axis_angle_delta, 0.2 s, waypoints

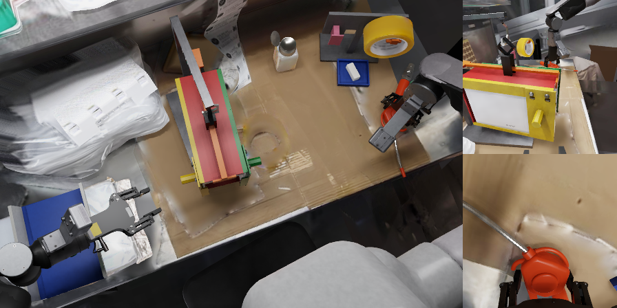R 284 -487 14, 6 -15 -99, 95 31 1, 60. L 355 144 158, 3 -94 -35, -100 -1 -6, 41. Camera 135 75 1077, 24 -13 -96, -49 -87 0

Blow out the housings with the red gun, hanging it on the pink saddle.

right position: 0.0 0.2 2.6; rotation: 0.75 -0.59 0.29 0.4; gripper: 1.9
left position: 0.0 0.0 0.0; rotation: -0.53 -0.05 0.84 0.2; gripper: 4.2
